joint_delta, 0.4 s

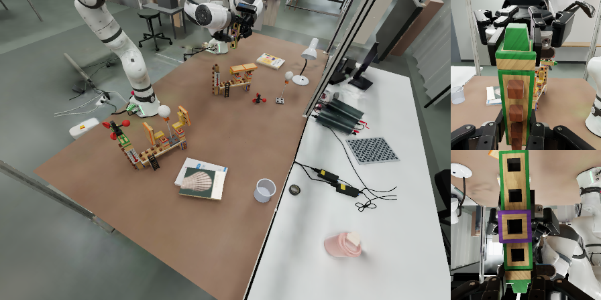R joints 51 -21 -21 -130 79 129 76, 416 -109 508, 2 96 -29, -100 1 -2, 31. L joints -78 12 29 -109 -105 137 116, 418 -118 420, 1 -97 -24, -100 -1 1, 32. Camera 865 -1173 860, -23 55 -80, 89 46 6

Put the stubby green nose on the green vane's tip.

R499505499497503497496469 L501508499500497498508468
